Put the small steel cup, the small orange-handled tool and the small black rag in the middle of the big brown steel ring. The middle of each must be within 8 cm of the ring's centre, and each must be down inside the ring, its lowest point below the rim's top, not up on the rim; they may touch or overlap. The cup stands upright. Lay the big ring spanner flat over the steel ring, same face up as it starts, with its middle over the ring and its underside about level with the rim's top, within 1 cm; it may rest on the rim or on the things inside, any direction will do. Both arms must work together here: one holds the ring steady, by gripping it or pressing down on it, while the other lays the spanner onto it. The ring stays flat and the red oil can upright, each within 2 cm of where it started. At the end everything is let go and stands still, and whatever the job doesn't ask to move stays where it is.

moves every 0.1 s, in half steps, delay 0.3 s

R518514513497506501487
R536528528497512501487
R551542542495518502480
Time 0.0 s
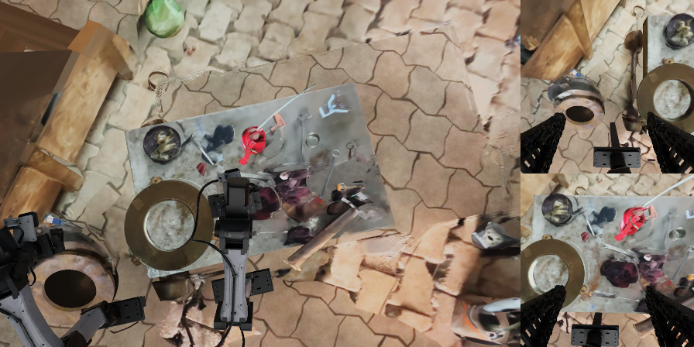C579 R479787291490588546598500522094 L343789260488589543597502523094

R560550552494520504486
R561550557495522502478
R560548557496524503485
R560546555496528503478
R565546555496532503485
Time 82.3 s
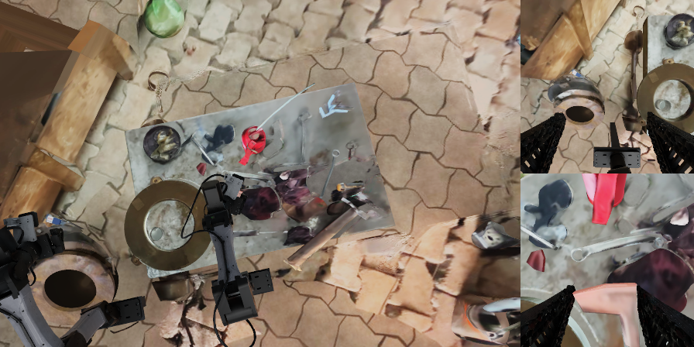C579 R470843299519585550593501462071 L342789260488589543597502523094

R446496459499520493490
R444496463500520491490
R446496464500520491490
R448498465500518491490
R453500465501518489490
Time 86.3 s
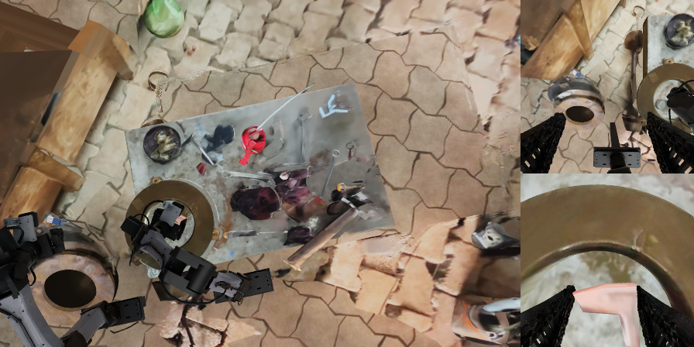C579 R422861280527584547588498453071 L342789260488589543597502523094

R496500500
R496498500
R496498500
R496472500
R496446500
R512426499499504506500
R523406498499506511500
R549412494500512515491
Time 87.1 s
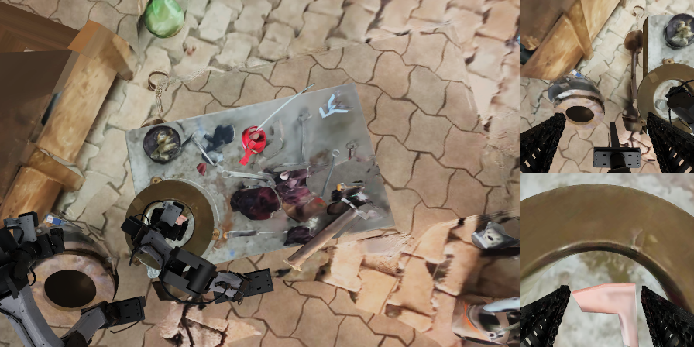C579 R423861280528584547588496453084 L342789260488589543597502523094

R570432491496516518491
R594462484491520515477
R599480478486520516482
R593486475485518517473
R586486476486518520481
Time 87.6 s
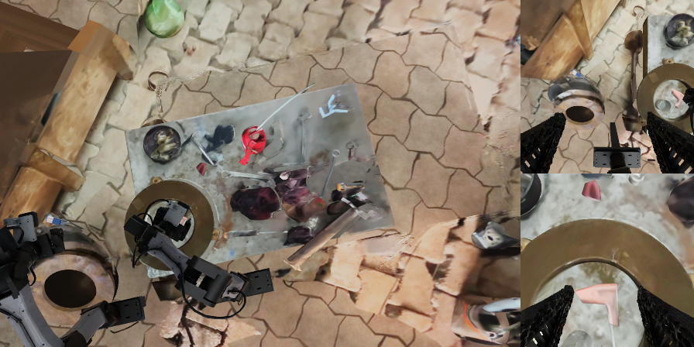C579 R430848280524584548586504449071 L342789260488589543597502523094

R584488477487518523472
R582492476487518523481
R580496476485518522476
R578496475485518522485
R576498474485518524488
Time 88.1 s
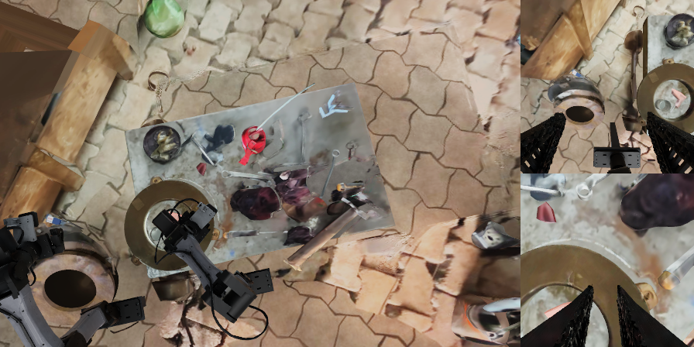C579 R452846277524589539575509435021 L342789260488589543597502523094

R576500474485518524500
R574500473485518524500
R570500473486516525500
R570500473486516525500
R567500474486514525500
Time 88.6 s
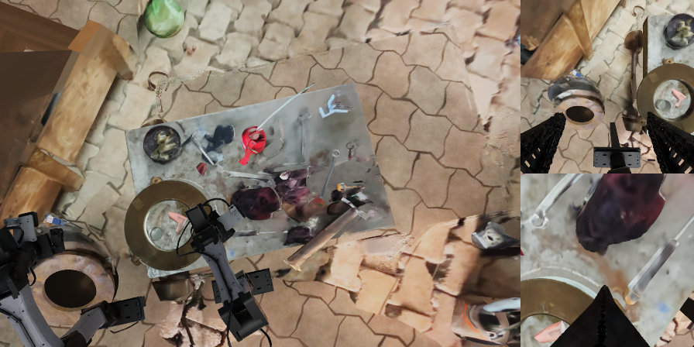C579 R472846274521593529560511421000 L342789260488589543597502523094

R566500476488514525500
R564500477488512525500
R562498480491512524500
R560496486493510523500
R561494493494510522500
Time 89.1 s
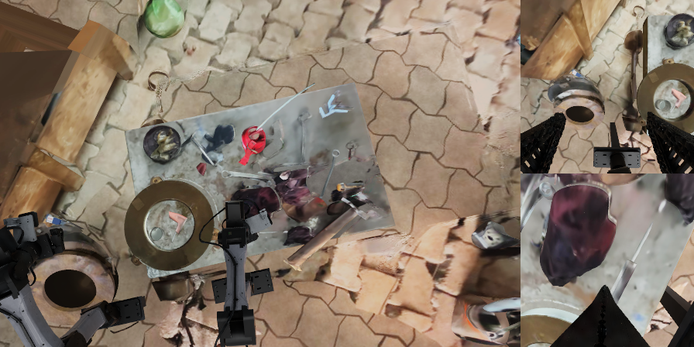C579 R491847270517597517541509409000 L342789260488589543597502523094

R566488500497510521500
R570484506498512519500
R572484507500512518500
R573486505499510517500
R573486503500510515500
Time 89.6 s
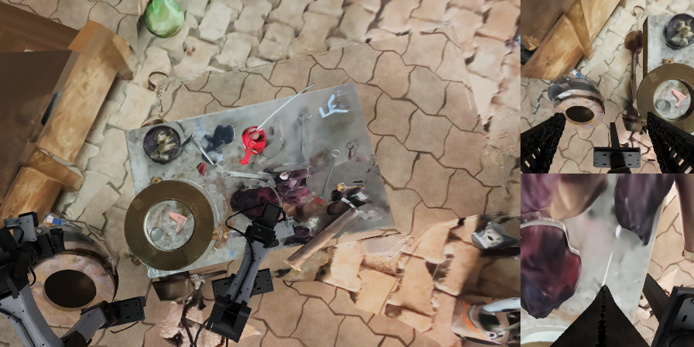C579 R506848264511599506526503403000 L342789260488589543597502523094

R548486507503504512500
R540486508506504511500
R537486506506504511500
R543488507505506509500
R535488510505506509500
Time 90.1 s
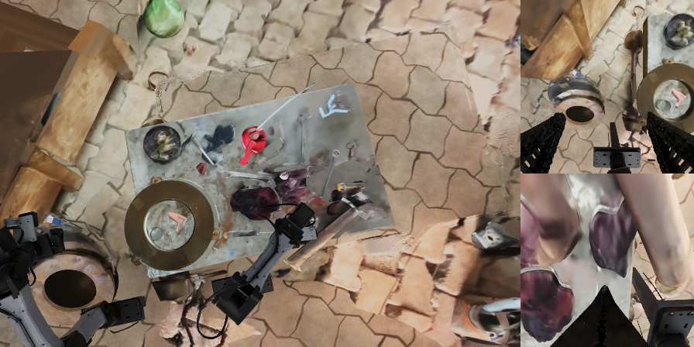C579 R522848262506600499515498401000 L342789260488589543597502523094

R526488510506504507500
R523488508507504508500
R521488508507502508500
R518488508507502508500
R519488511506502507500
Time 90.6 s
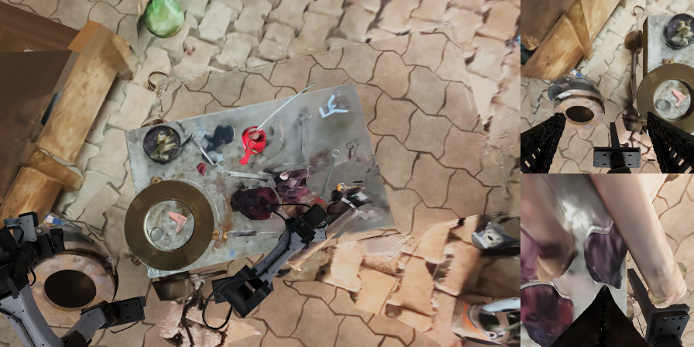C579 R529848262504600497511496401000 L342789260488589543597502523094

R517488510506504505500
R518488508506504505500
R514490509508502506500
R509490509508502506500
R506490511508502506500
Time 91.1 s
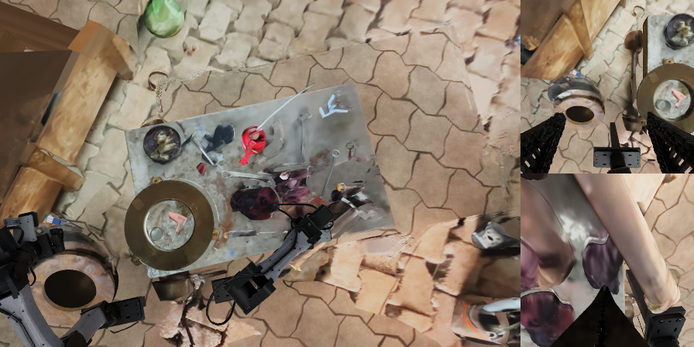C579 R532848261502600496509496401000 L342789260488589543597502523094

R503488512508500506500
R503488512508500506500
R503488512508502506500
R501492512507502503500
R497496507505500504500
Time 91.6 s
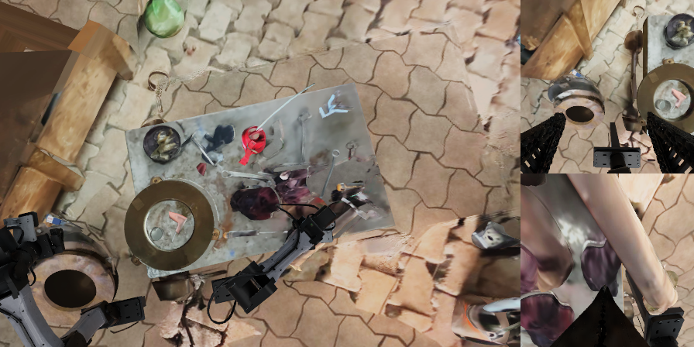C579 R533848261502600496509495400000 L342789260488589543597502523094

R496500503
R499500502
hold
hold
hold
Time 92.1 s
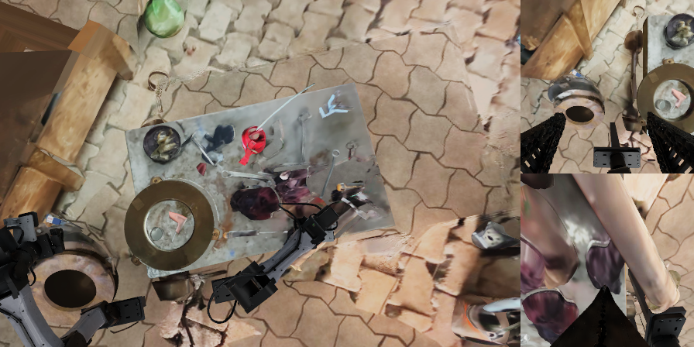C579 R534847262500600498508498400000 L342789260488589543597502523094

R500522496
R498546490
R496562489
R494570493
R501558503503500495500
R507544510506500492500
R505536513506500492500
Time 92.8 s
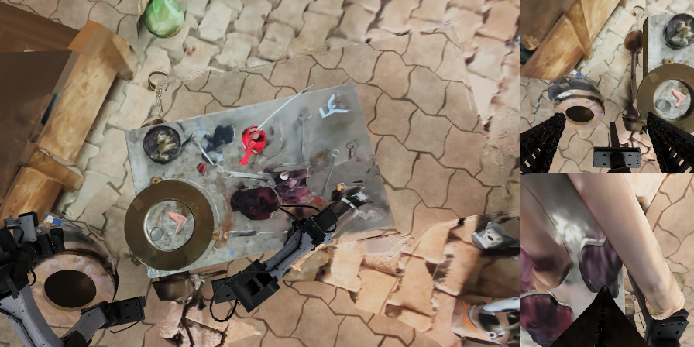C579 R532853260497600496508497400000 L342789260488589543597502523094

R500532513505500494500
R494530513504500495500
R487528514
R478524518
R470522521
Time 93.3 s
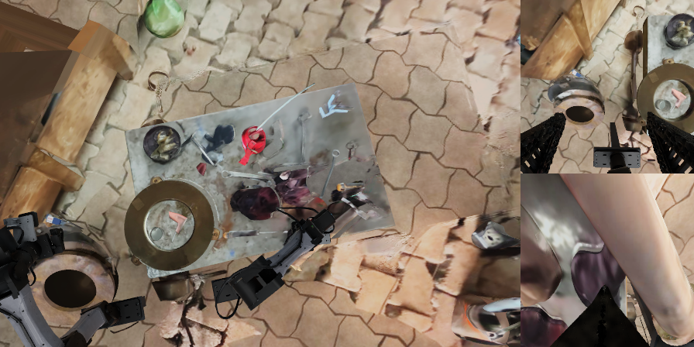C579 R532858260498600498508498400000 L342789260488589543597502523094

R466522521
R463520518
R461518517
R457516515
R456516515
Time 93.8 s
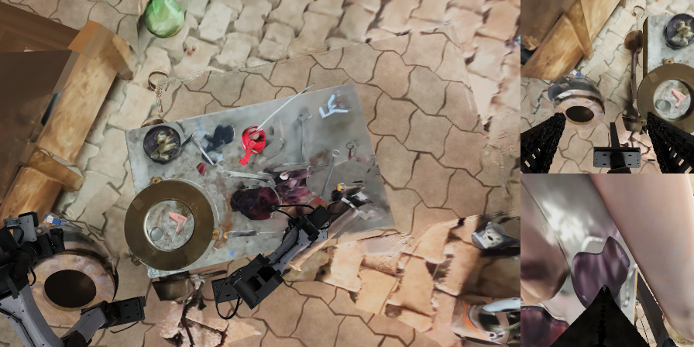C579 R530859263499600498510498401000 L342789260488589543597502523094

R456516513
R465508508
R475498502
R484482497
R488466492
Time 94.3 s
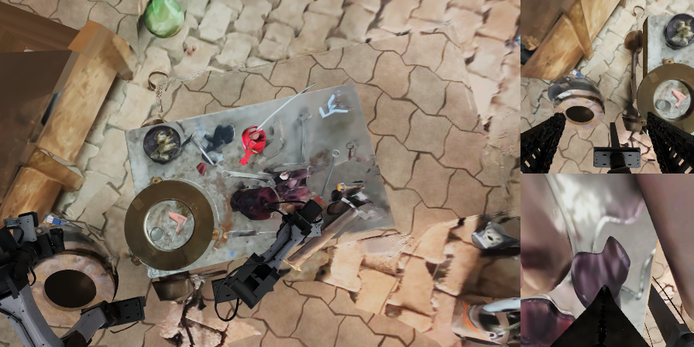C579 R525859267500600498510498401000 L342789260488589543597502523094

R491454491500504500540
R498446495501504498540
R502444496504504497540
R501446494502502496540
R500460491502502496540
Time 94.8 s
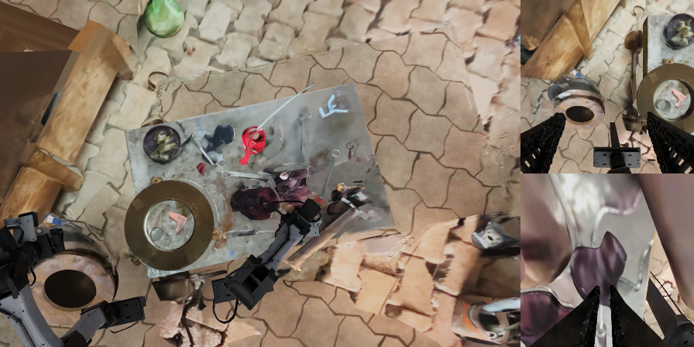C579 R524855266499600497509498400039 L342789260488589543597502523094

R499472493502502496521
R497482492502502496505
R500484496
R502484496504502495500
R503484499504502495500
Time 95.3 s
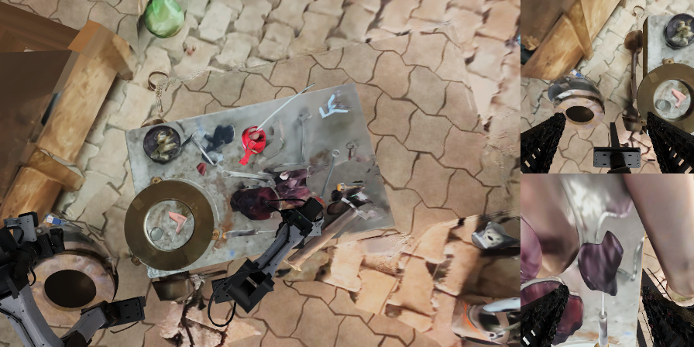C579 R524851266498600497509497400087 L342789260488589543597502523094

R503486499
R501494498
hold
hold
hold
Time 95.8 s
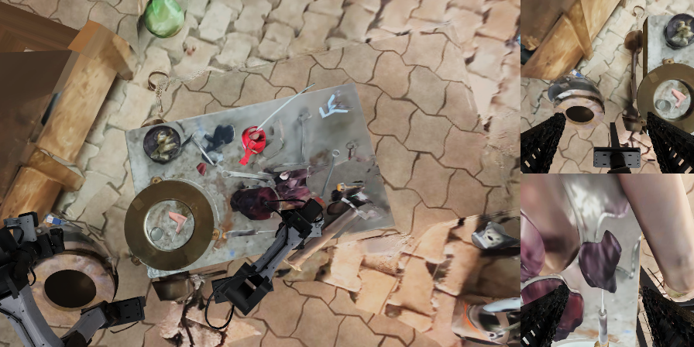C579 R524849266500600499508499400087 L342789260488589543597502523094

R493516506499490497500
R486532511501478494500
R485546513501474494500
R490552513502472492500
R501546516504476491500
R508542517504482491500
R507540514502488492500
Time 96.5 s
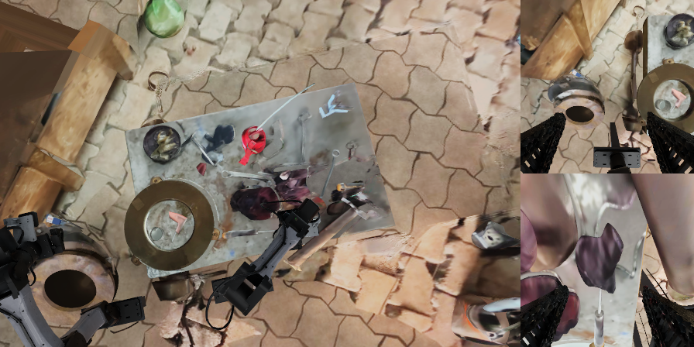C579 R521852265499600498514498401087 L342789260488589543597502523094

R506540511501490494500
R505538509498492495500
R504540506497492496500
R502542505497494496500
R501544503497494496500
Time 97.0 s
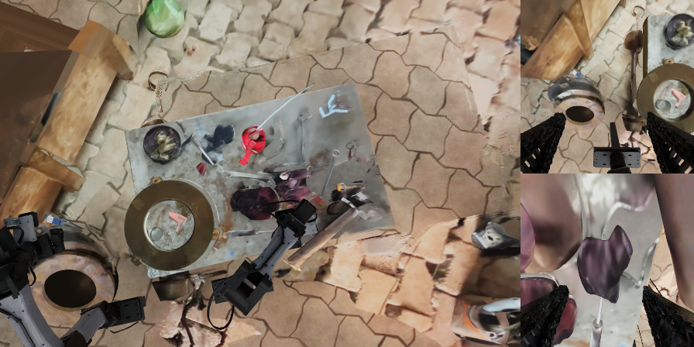C579 R522856267502600501520501402087 L342789260488589543597502523094

R501538503496494498500
R500532504496494498500
R500528504496494498500
R500526504497494496500
R500526504496494498500
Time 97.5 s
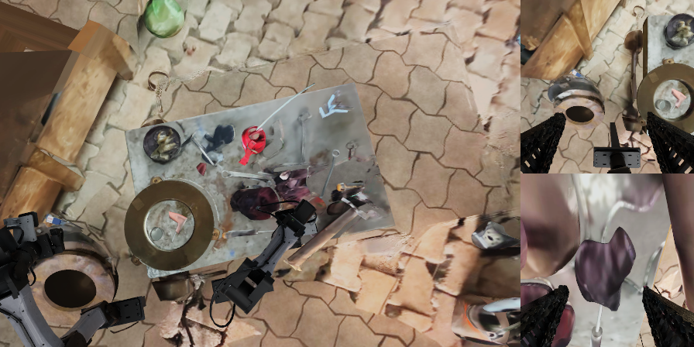C579 R522858267502600501520501402087 L342789260488589543597502523094

R499526502496494498500
R500522500496494498500
R501514498497496496500
R504506500
R504502500
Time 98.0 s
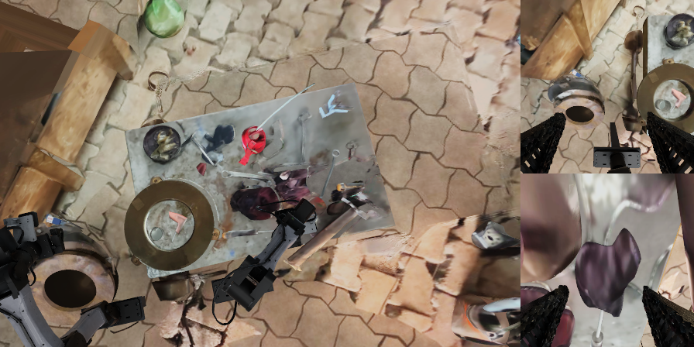C579 R521861268502600501521501402087 L342789260488589543597502523094

hold
hold
hold
hold
R496500498499500502460
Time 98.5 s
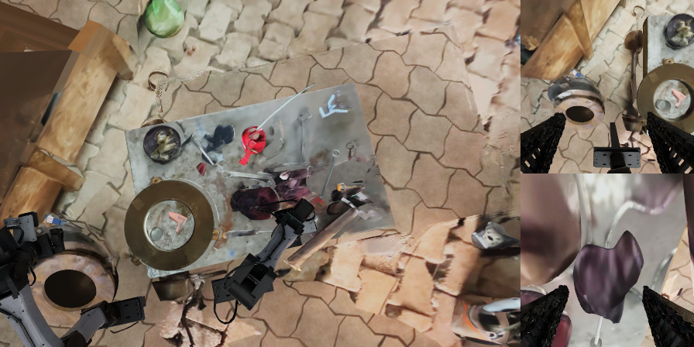C579 R522862268504600500523500403087 L342789260488589543597502523094

R496500498499500502460
R496500498499500502460
R496500498499500502460
R498500499499500502460
R496500498499500502460
